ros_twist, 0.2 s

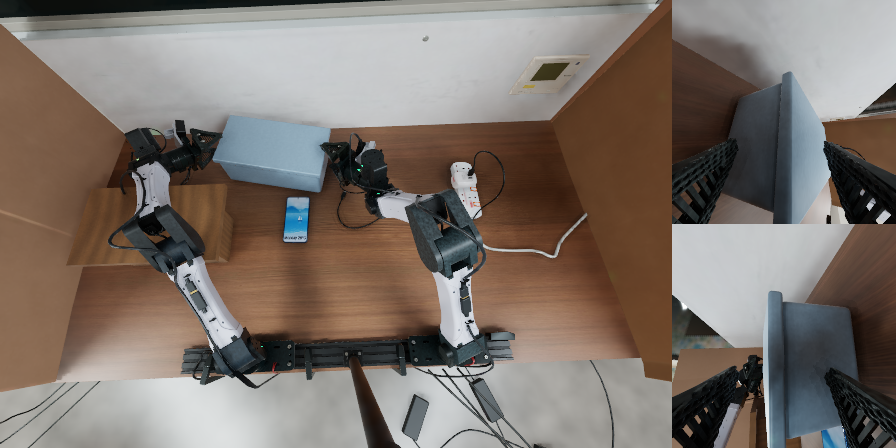R 547 37 120, 70 68 -20, -8 -21 -98, 89. L 605 391 126, 64 -70 -31, -9 -47 88, 89. Camera 60 31 803, 36 -1 -93, -4 -100 -1

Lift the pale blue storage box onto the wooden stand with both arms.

right_twist: {linear: {x: 0.000, y: 0.033, z: 0.022}, angular: {x: -0.02, y: -0.02, z: 0.03}}
right_gripper: {position: 0.049}
left_twist: {linear: {x: -0.006, y: -0.049, z: 0.011}, angular: {x: 0.00, y: -0.01, z: -0.08}}
left_gripper: {position: 0.050}
